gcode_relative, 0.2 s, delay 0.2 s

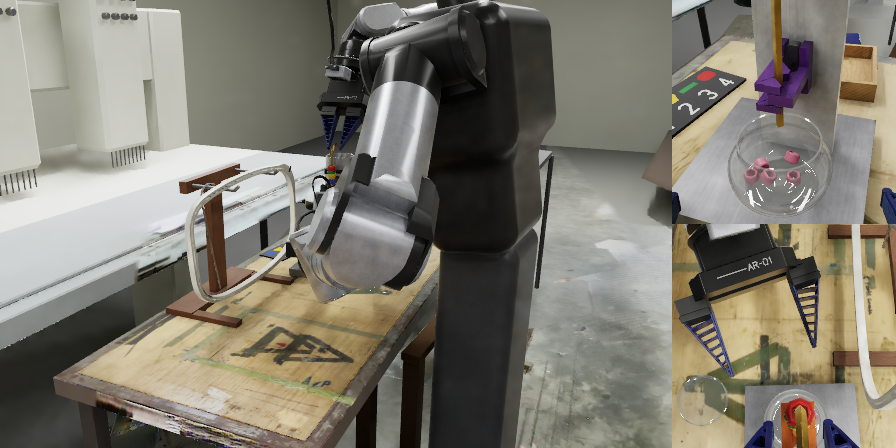R 293 -58 284, -12 65 -75, 98 18 0, 24. L 254 23 92, 47 -86 -21, -88 -48 0, 95. Camera -344 993 497, 49 -82 -30, -86 -52 0

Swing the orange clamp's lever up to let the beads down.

T1 G91 G1 X2.4 Y-10.0 Z16.3 A0.0 B0.2 C-0.1 S23.5
T2 G91 G1 X0.0 Y0.0 Z0.0 A0.0 B0.0 C0.0 S95.7
